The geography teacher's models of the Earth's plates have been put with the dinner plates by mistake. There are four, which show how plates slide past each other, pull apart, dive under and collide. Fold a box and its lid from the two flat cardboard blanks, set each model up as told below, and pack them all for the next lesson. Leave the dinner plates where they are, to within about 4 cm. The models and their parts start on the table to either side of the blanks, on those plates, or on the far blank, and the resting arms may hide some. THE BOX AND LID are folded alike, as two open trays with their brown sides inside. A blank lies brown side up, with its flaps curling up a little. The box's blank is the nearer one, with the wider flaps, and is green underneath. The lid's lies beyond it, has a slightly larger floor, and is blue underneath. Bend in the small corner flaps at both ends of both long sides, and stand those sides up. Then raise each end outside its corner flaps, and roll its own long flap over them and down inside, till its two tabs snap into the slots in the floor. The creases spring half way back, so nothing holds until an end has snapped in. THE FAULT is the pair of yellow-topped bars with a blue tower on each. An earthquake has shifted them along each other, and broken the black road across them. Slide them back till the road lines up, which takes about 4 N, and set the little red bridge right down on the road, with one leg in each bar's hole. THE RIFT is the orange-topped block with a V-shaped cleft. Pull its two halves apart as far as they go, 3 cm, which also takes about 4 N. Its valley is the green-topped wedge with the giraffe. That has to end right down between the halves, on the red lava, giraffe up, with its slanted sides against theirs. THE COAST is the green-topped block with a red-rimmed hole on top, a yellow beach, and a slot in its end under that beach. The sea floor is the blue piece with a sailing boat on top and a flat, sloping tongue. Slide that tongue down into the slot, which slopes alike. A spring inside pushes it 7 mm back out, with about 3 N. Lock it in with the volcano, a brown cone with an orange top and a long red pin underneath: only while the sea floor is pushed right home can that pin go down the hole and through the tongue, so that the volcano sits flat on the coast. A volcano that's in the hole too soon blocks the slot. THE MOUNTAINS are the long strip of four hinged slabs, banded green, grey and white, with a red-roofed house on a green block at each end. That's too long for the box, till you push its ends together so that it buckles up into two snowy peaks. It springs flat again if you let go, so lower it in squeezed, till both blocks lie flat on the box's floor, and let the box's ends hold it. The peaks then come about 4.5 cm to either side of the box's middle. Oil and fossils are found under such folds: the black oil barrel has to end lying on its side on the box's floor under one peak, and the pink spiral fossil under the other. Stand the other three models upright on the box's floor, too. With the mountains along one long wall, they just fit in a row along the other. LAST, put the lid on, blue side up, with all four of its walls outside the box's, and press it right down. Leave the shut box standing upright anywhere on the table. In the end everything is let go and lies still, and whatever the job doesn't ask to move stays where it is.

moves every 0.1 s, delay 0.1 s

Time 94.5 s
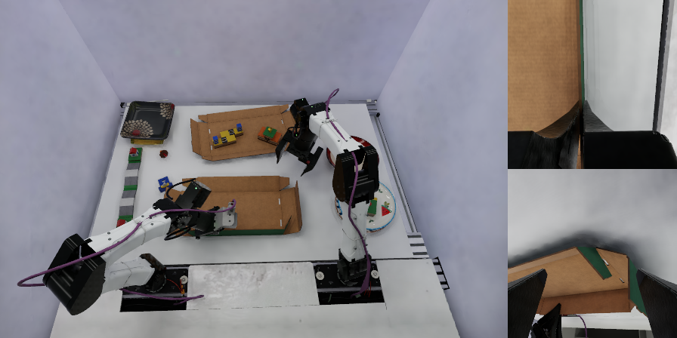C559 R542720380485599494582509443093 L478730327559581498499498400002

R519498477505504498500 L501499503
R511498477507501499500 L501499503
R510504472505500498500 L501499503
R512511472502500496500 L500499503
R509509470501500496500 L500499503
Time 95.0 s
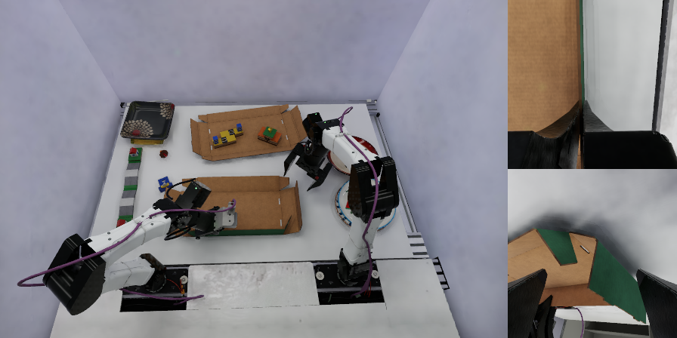C559 R544720367479598496579515441093 L478730327559580497500497400002

R504508473502500496500 L500499504
R493508478502500496500 L500499503
R484506485502501495500 L501499503
R476503496502501493500 L501499503
R475504499502502491500 L501499503
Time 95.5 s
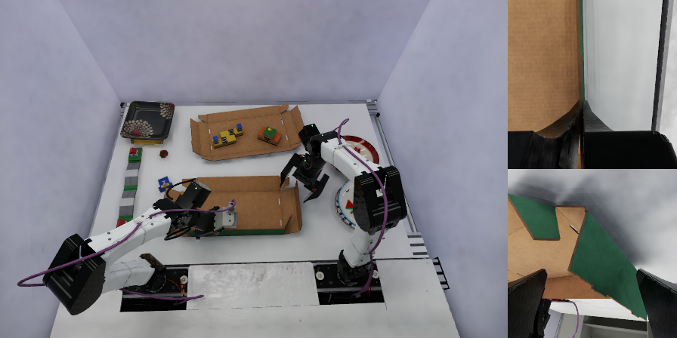C559 R538720360476597497580518442093 L478730327559580497500497400002

R476501501502503488500 L500499504
R477500505502504486500 L500499504
R479503506501505484500 L500499504
R484507505501505484500 L501499503
R495509505501505485500 L501499503
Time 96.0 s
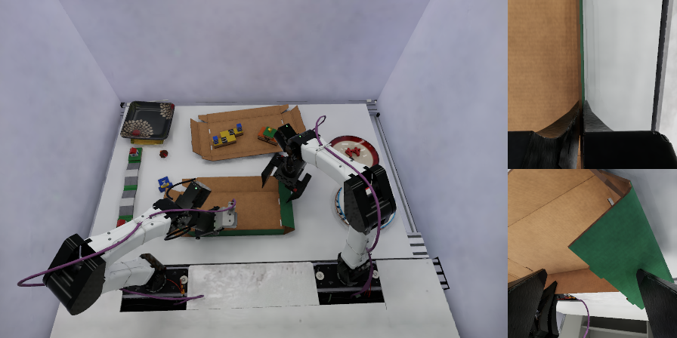C559 R521717359479598497581516444093 L478730327559580497500497400002

R501513505501505484500 L501499503
R505516506502504484500 L501499504
R505518506502503483500 L501499504
R508516506502502485500 L500499504
R510515506503502486500 L500499504
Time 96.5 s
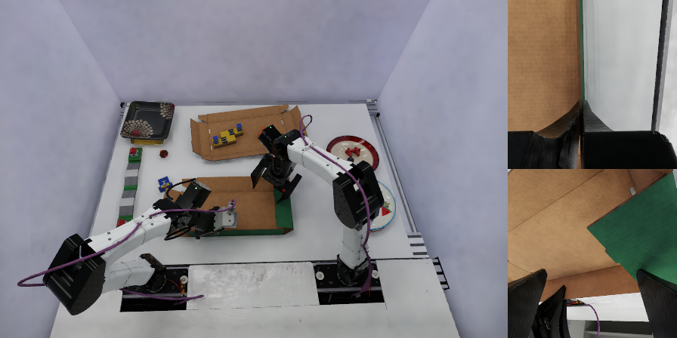C559 R515719358484599496581511442093 L478730327559580497500497400002

R511514507503502486500 L500499504
R511515507504502486500 L501499503
R509516507504502485500 L501499503
R509516507504501485500 L501499503
R510514509504501486500 L501499504
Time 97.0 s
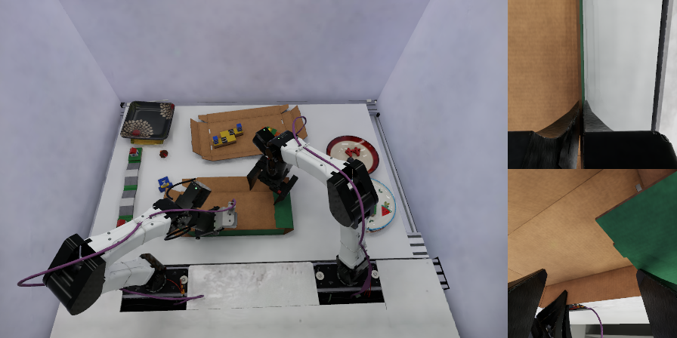C559 R513721358487599496580508441093 L478730327559580497500497400002

R513512509504501487500 L501499504
R516511508504501488500 L501499504
R518510508504501488500 L501499504
R518510507504501488500 L501499504
R518510507504501488500 L501499504
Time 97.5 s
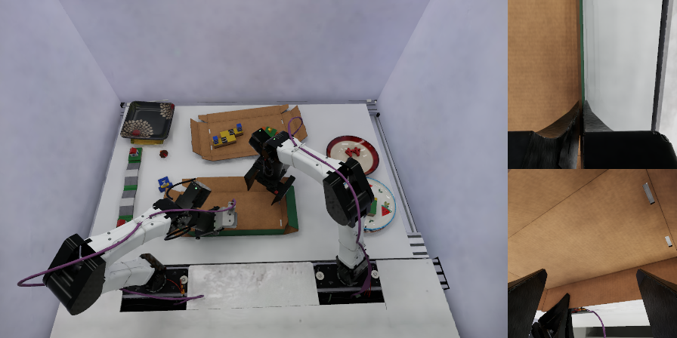C559 R512721358488599497580508441093 L478730327559580497500497400002

R518510507504501488500 L500499504
R518510507504500488500 L500499504
R518510507504500488500 L501499503
R517509507503500489500 L501499503
R517510507503500488500 L501499503
R517509507503500489500 L500499503
R517509507503500489500 L501499503
R518509506503500489500 L501499503
R518509506503500489500 L500499503
R518509506503500488500 L500499503
R518510506503500488500 L500499503
R518509506503500489500 L501499503
R518509507504500489500 L500499503
R518509507504500489500 L500499503
R518510507503500489500 L500499503
R518510507503500489500 L501499503
R518509506503500489500 L500499503
R518509507504500489500 L500499503
R517509507503500489500 L500499503
R517510507503500489500 L501499503
R528499508504500488500 L501499503
R539488509504500488500 L500499503
R549478510504500488500 L500499503
R555468511504500489500 L500499503
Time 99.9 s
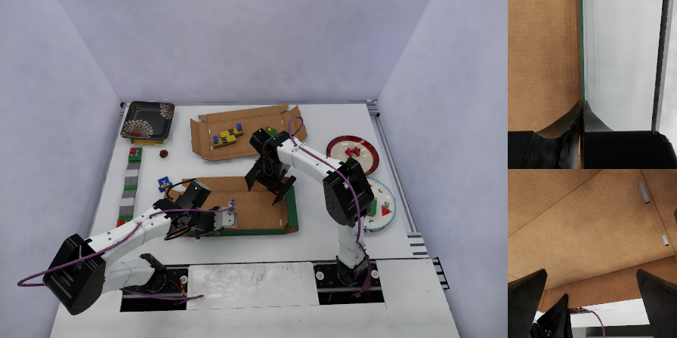C559 R514721358490599495580505440093 L478730327559580497500497400002

R555465520506498490500 L500499503
R552469527506496490500 L500499503
R547482535505494490500 L500499503
R544494539503493489500 L501499503
R540506537501493487500 L501499503
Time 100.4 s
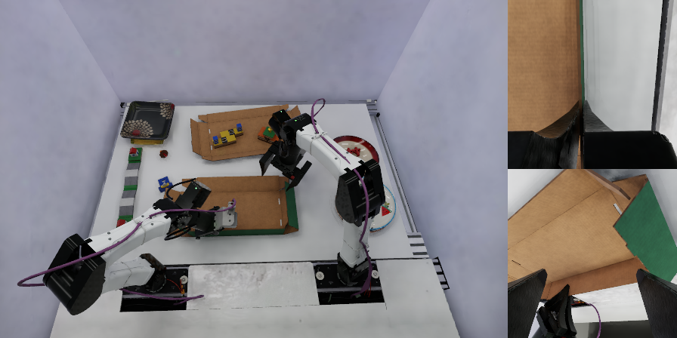C559 R525707369487599502579512440093 L478730327559580497500497400002

R538515537499492486500 L501499503
R538517537498491486500 L500499503
R535513531499492487500 L500499503
R531519523499493487500 L500499503
R527525512498494486500 L500499503
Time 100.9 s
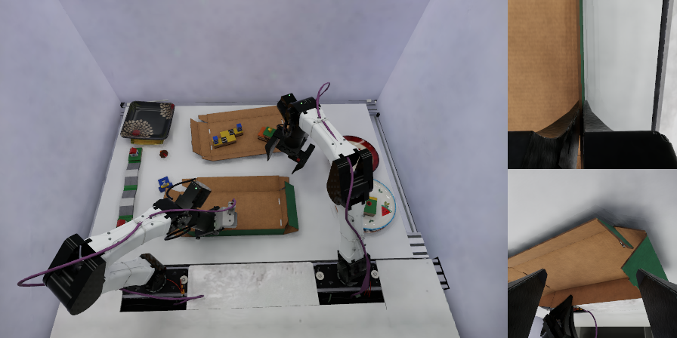C559 R531710384487599501583511445093 L478730327559580497500497400002

R523530506497494485500 L500499503
R519532505498495486500 L500499503
R518530505499495486500 L501499502
R517523505501496487500 L501499502
R517522503501496487500 L501499502
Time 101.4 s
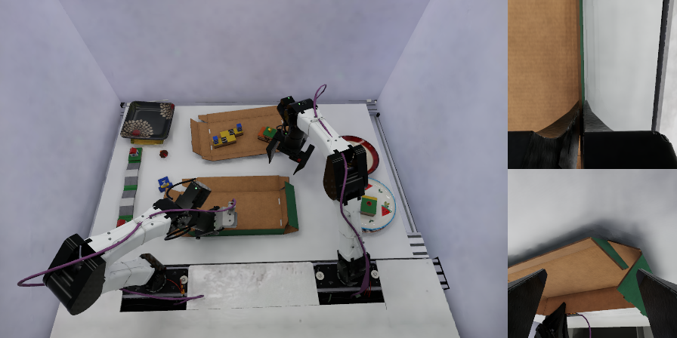C559 R531716385490599497585507448093 L478730327560580498500497400002

R517524502500496487500 L500499503
R517526501499497487500 L500499502
R518528499498497486500 L500499502
R518529498497497486500
R519529498498497486500
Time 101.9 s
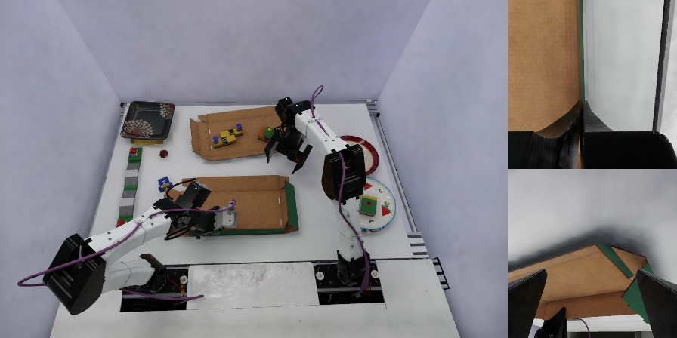C559 R530719386491600497586507450093 L478730327560580498500497400002

R519526498498497486500 L500499502
R520523498498497487500
R520519499499497487500
R520518499499497487500
R520517499499497487500
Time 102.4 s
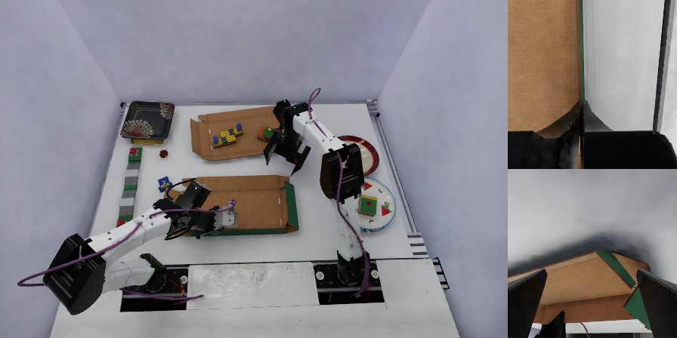C559 R530722386491600497586506450093 L478730327560580498500498400002

R520517498499498487500
R520517498499498487500
R520516498499498487500
R520516498499498487500
R520516498499498487500
R520516498499498487500
R520516498499498487500
R519515498499498488500
R517512498499498490500
R514507500500499492500
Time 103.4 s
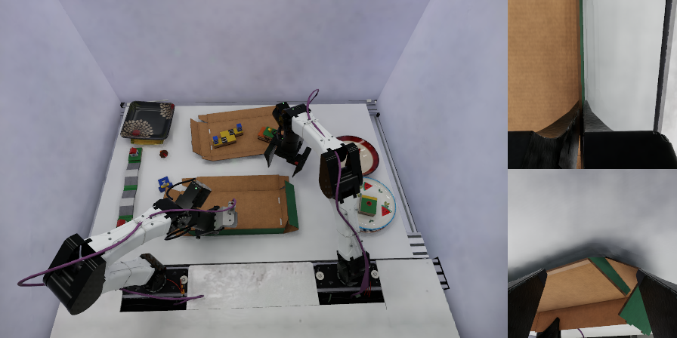C559 R532725385497600495587500451093 L478730328559580498500498400002

R511503501501499494500
R510502501501499495500
R510501500501499495500
R510501500501500495500
R509501501501500495500
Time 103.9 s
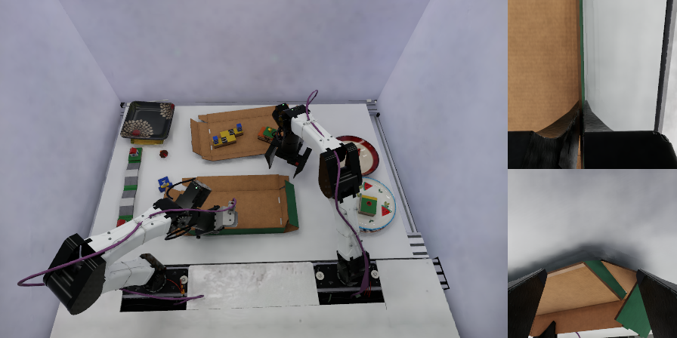C559 R532725385498600495588500452093 L478730328559580499500498400002

R509500502501500495500
R509500502502500495500
R509500502502500495500
R509500502502500495500
R509500502501500495500
R508500502501500495500
R507500502501500496500
R506499501501500497500
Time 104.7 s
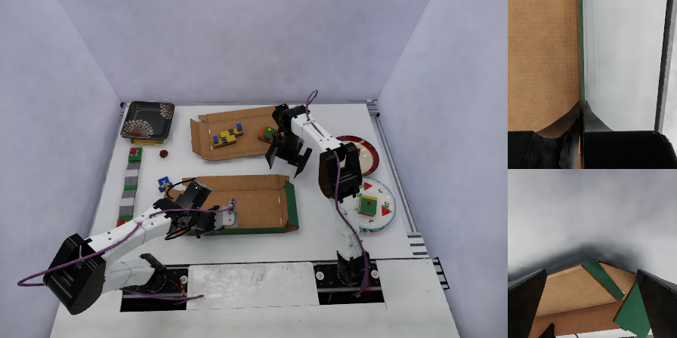C559 R533726385499600495588498452093 L478730328559580499500498400002

R506499501501500497500
R506499501501500497500
R507507501500500496500 L500500499501500500498
R508515501499499496500
R509518501498499495500
R508520502498499495500
R508517500498500495500
R508513497498500496500
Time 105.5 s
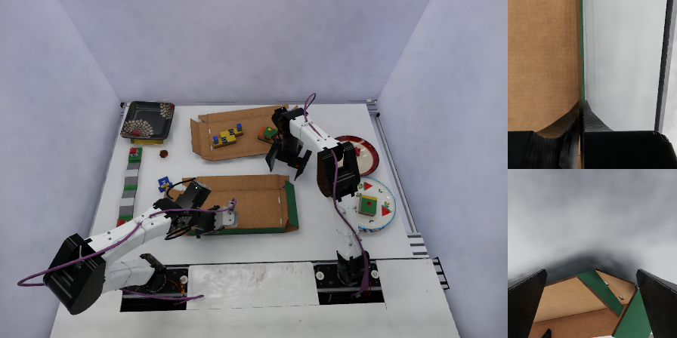C559 R534731385502600492588495453093 L478730328559580499500498400002

R507508491498500496500
R506506487497500495500
R505498489498499498500 L499501498
R504489492501497501500 L499502498
R503485490502497505500 L499502499
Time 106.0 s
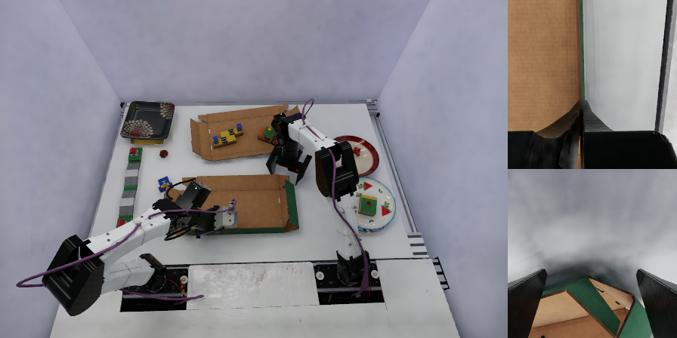C559 R535735381504599488588491454093 L478729328559580500500500400002

R503481487504497509500 L499503499
R502477484505497512500 L499503500
R502477483506498515500 L499502502
R500480484506498515500 L498502503
R500485484506498514500 L498502504502498500498
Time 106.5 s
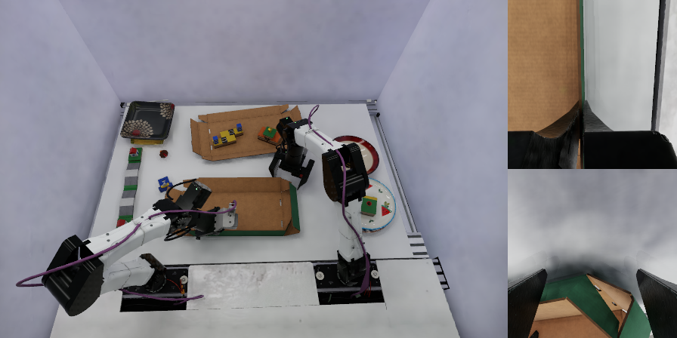C559 R536734376496600492589500455093 L479729327559580498498499400002

R499488486505498511500 L498502504502497500498
R499490487504498508500 L498502504502497500498
R500490489503499506500 L498502505501497500498
R501491489502499505500 L498502506501496500498
R502490489502499504500 L499502506501497500498
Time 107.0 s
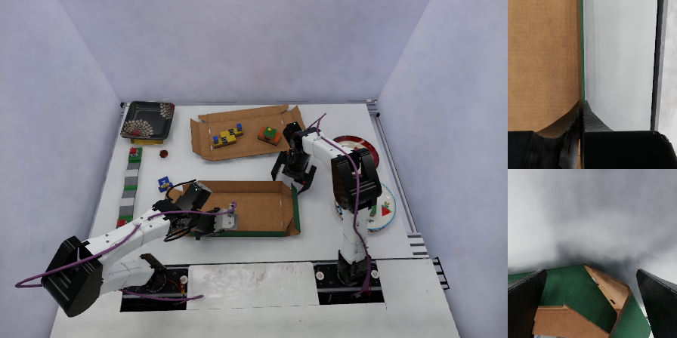C559 R536734371485599496589512456093 L479729326560580498497499400002

R502490489502499504500 L499502505501497500498
R502490490502499503500 L499502505501497500498
R503489493502499503500 L499502505501497500498
R503489495 L499502505501497500498
R503489496 L499502505501497500498
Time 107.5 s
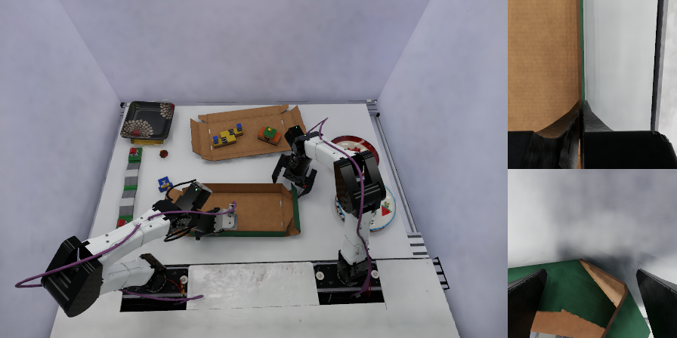C559 R536734369482598497589515456093 L479729326560580498497499400002

R503489497 L499502505501497500498
R503489497 L499502504
R503489496 L500501504
R503489496 L500501504
R503489496 L500501504
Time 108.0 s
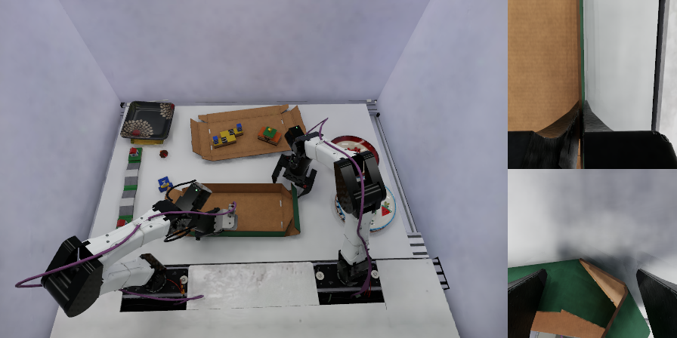C559 R536734369482598497589515456093 L479730326560580498497499400002

R503489496 L500501504
R503489496 L500501504
R503489497 L499501504
R503492497 L499501503
R502495497 L498502501
R502498496 L497502500
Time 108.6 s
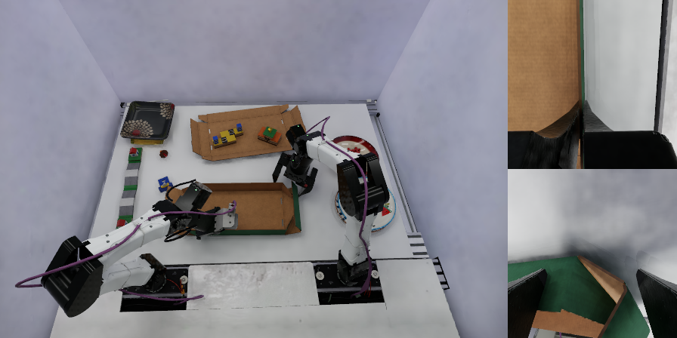C559 R536731369481598500589517457093 L479729327561580499498501400002

R502499496 L497502500
R502499496 L497502500
R502499496 L497502500
R502499496 L497502500
R501499496 L497502500
R501499496 L497502500
R501499496 L497502500
R501500497 L497502500
R501500496 L498502500
R501500497 L498502499
R501500497 L498501499
R500501493499502499500 L498504499
R499503489499503499500 L498507500
R496502489498503499500 L498506500
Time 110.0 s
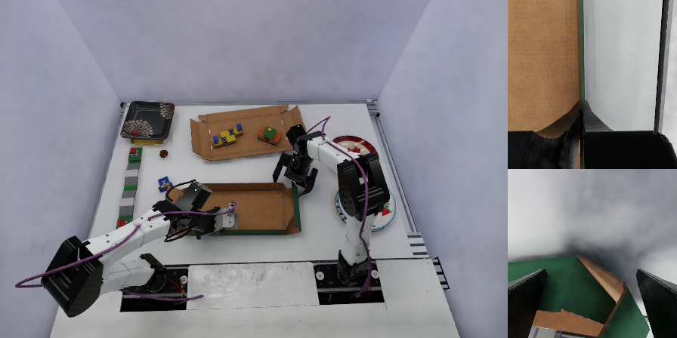C559 R536732367481598499588517457093 L479730327561580499498500400003

R491501493499503498500 L499505501
R486499496498502497500 L499504502
R482499496498501496500 L499504501
R479497496497500495500 L499504501
R476495496495500495500 L499504501
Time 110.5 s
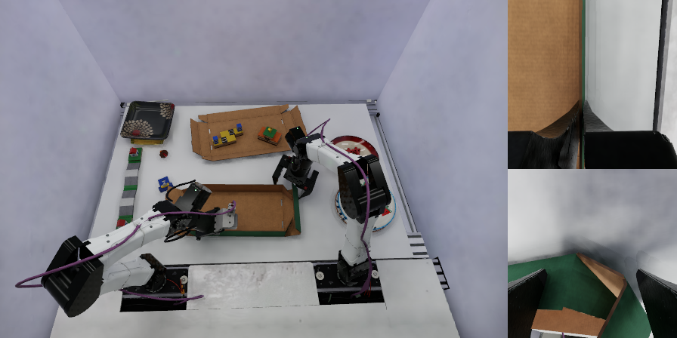C559 R535731367484599500588514454093 L479730327560580499499499400003

R475497495494500494500 L499504501
R475500495492501494500 L499504501
R475503494492501493500 L500504500
R474503493492501493500 L500504500
R473503492492501495500 L500504500
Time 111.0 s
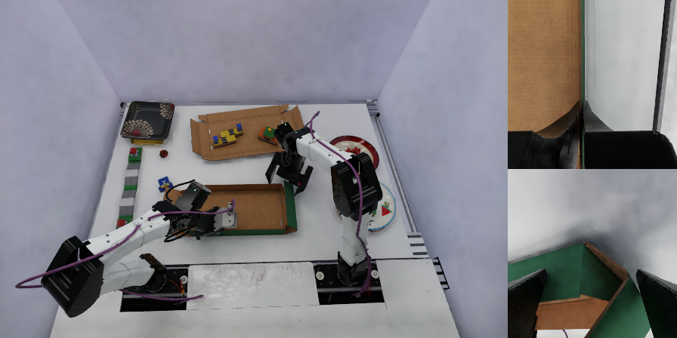C559 R531728368494600498589505454093 L479730327561580500501499400003

R473504492493501496500 L500504500
R475505493493501497500 L500504500
R477506493494501498500 L500504500
R478506494495501498500 L500504500
R478506495495502498500 L500504500
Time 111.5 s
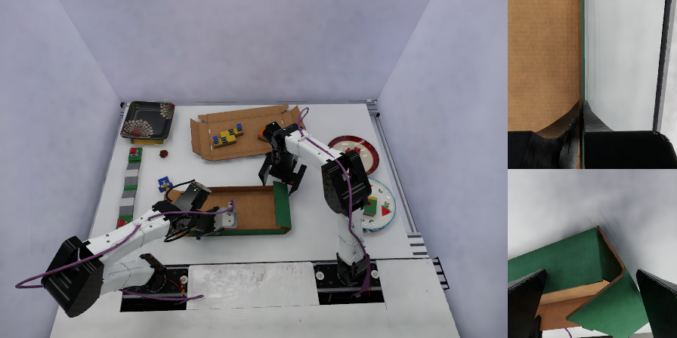C559 R526727367499600494589499455093 L479730327561580500501499400003

R479506495495501498500 L500504500
R482507496496501499500 L500504500
R485507496497501500500 L500504500
R487508497497501500500 L500504500501502501498
R487508497497501500500 L500504500
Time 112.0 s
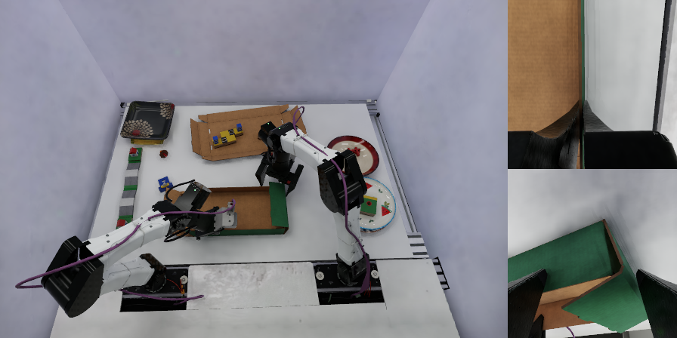C559 R524727367500600492589496455093 L479730327561580500501499400003

R486508497497501500500 L500504500501502501498
R486508497497501500500 L500504500501502501498
R486508497497501500500 L500504500
R486508497497501500500 L500504500501502501498
R487508497 L500504500501502501498
R488507497 L500504500501502501498
R491506498 L500504500501502501498
R494504500 L500504500501503501498
R495503500 L500504500501503501498
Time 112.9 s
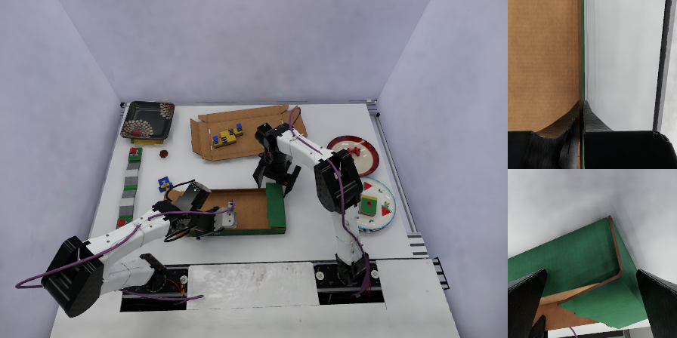C559 R522728366501600491589495455093 L479730327561580500501499400003

R495503500 L500504500501503501498
R495503500 L500504500501503501498
R495503500 L500504500501503501498
R495503500 L500504500501503501498
R495503500 L500504500501503501498
R496503500 L500504500501503501498
R496503500 L500504500501503501498
R497503500 L500504500501503501498
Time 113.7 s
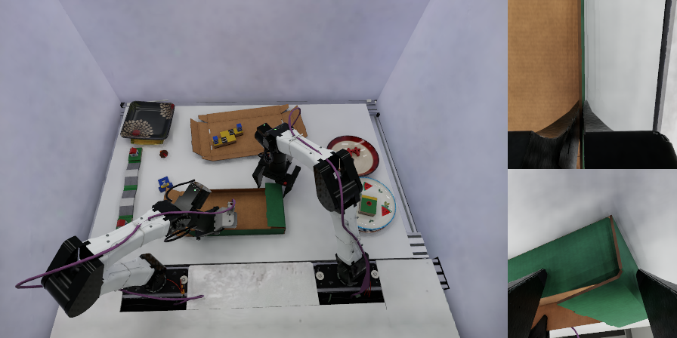C559 R522728366501599490588495454093 L479730327561580500501499400003

R498502502501503502500 L500504499503502501498
R499502503501505502500 L500504499505502501498
R499502505501508503500 L500504499505502501498
R500501506502510504500 L500504499505502501498
R502501507502512504500 L500504500504502502498
R503501508502513505500 L500504500503502502498
R503499509503513505500 L500504500503502502498
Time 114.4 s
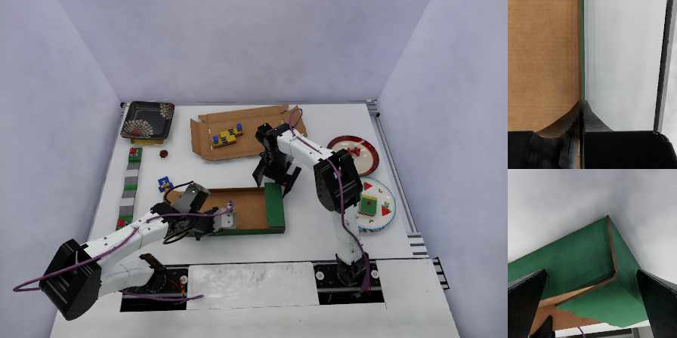C559 R522729366500599489585495448093 L478730327561579502502501400003

R503498510504513505500 L500504500503503502498
R502496510505510505500 L500504500503503502498
R501494510506508504500 L500504500503503502498
R501493510506505504500 L500504500503503502498
R500493510506505504500 L500504500503503502498
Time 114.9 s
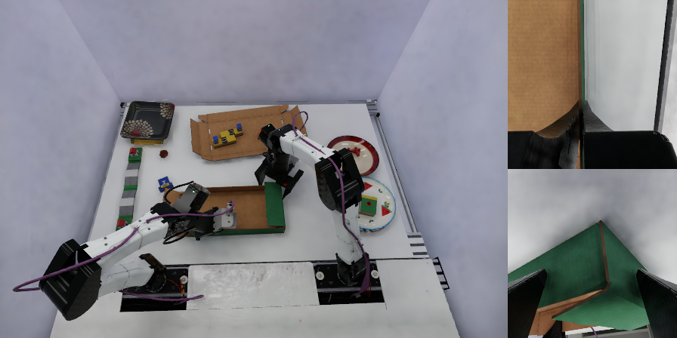C559 R522730367498599488581494442093 L478730327561579502502501400002

R500493510506504504500 L500504500503503502498
R500493510506504504500 L500504500503503502498
R500493510506504504500 L500504500503503502498
R500493510506504504500 L500504500503503502498
R500493510506504504500 L500504500503503502498
R500493509506504504500 L500504500503503502498
R500493509505503503500 L500504500503503502498
R500494506504502502500 L500504499502503502498
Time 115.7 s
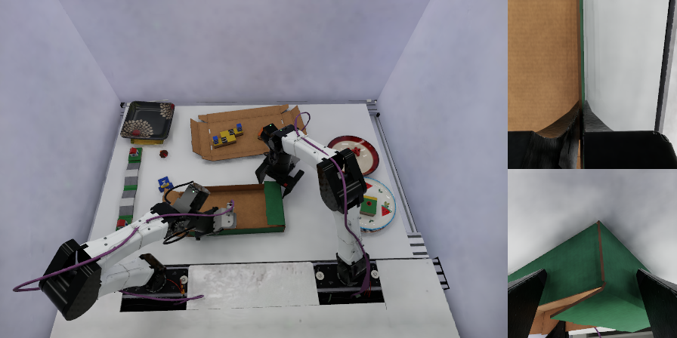C559 R522729368495599491579499439093 L478730328561579503503501400002

R501495504 L501504498502504502498
R501495502 L501504498502504502498
R501495502 L501504498502504501498
R502495502 L501504498502504502498
R502494504502502502500 L501504498502504502498
R502492505503503503500 L501504498502504502498
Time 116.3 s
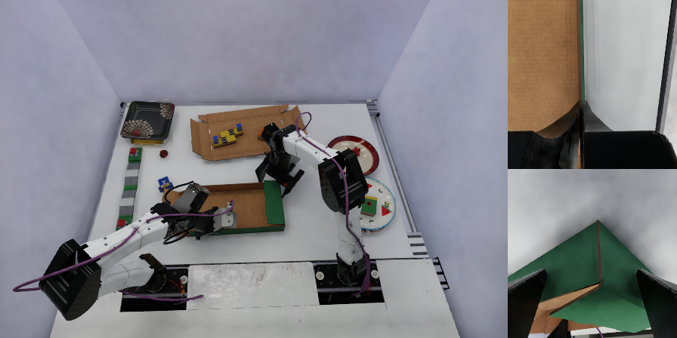C559 R522729368494600492579500438093 L478730328561579503503501400002

R502491506504504504500 L501504498502504501498
R502489506506505505500 L501504498502504501498
R502488506506504506500 L501504497501504501498
R502488506507504507500 L501504497501504501498
R502488505509502509500 L501504497501504501498
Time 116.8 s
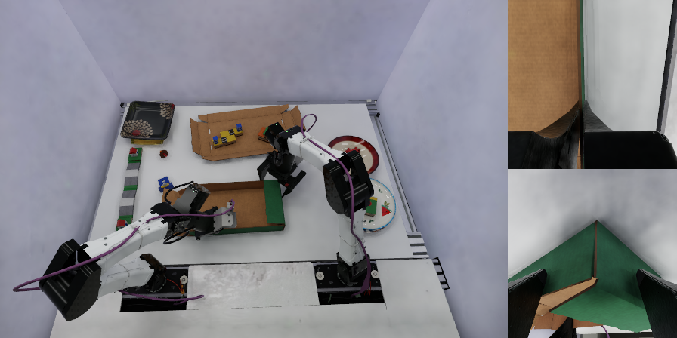C559 R522728369488599497575507434093 L478730328561579504504502400002

R502488504510501511500 L501504496501504501498
R501488504512500512500 L501504496501505501498
R501488504512498513500 L501504496501505501498
R500490504512496513500 L501504496501504501498
R499491503512495513500 L501504496501504501498
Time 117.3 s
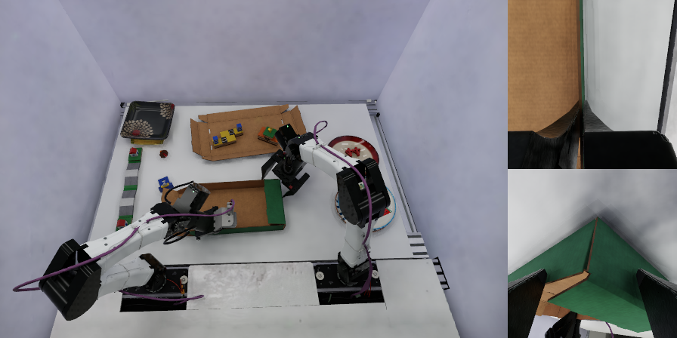C559 R523725368474596508570525433093 L478730328561579504504502400002

R499492503512492512500 L501504496501504501498
R498492502512491512500 L501504496501504501498
R498492502512489512500 L501504496501505501498
R497492502512488512500 L501504496501505501498
R497491502512487512500 L501504496501504501498
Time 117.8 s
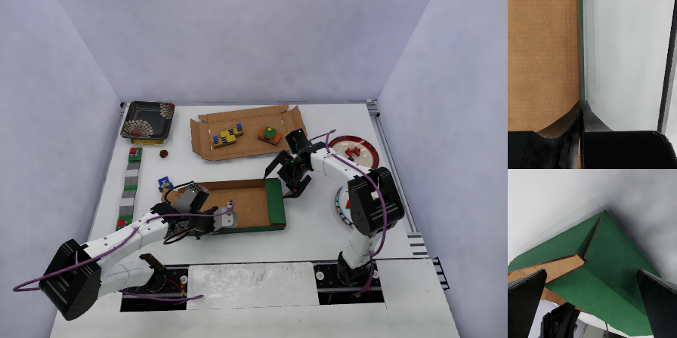C559 R524723367460590516568541440093 L478730328561579504504502400002

R496492501512485511500 L501504496501504501498
R496492500512484511500 L501504496501505501498
R496492499512483511500 L501504495501505501498
R496492498511483512500 L501504495501505501498
R496492498511483512500 L501504495501505501498
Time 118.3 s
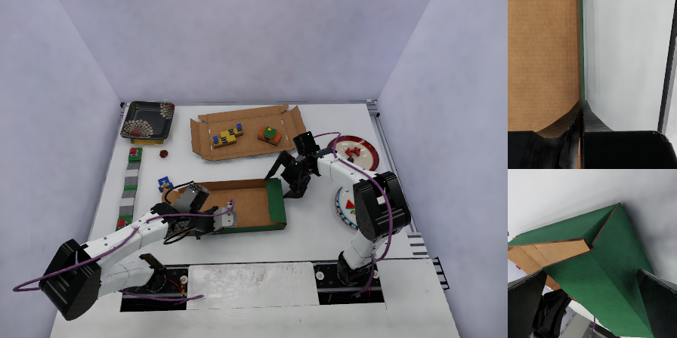C559 R524723366446583517569555453093 L478730329561579504504502400002

R496491498511483512500 L501504495501505501498
R496491499511483512500 L501504495501505501498
R496491498511482511500 L501504495501505501498
R496492498511482511500 L501504495501505501498
R496493498510481511500 L501504495500505501498
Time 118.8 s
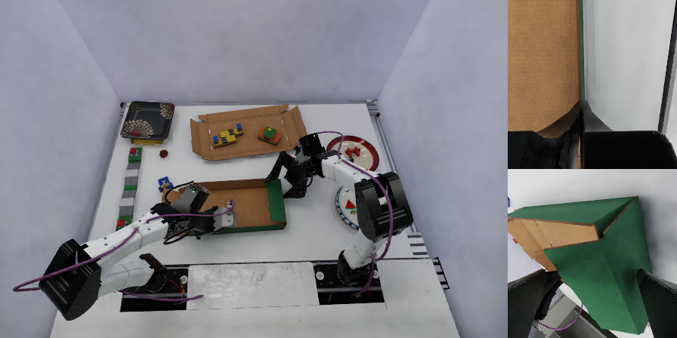C559 R524721364434574513568566469093 L478730329560579505505503400002

R496495498509481511500 L501504494500505501498
R497498498507481510500 L501504494500505501498
R497500499506481509500 L501504494500505501498
R497500499505480508500 L501504493500505501498
R498499500505480508500 L501504493500505501498
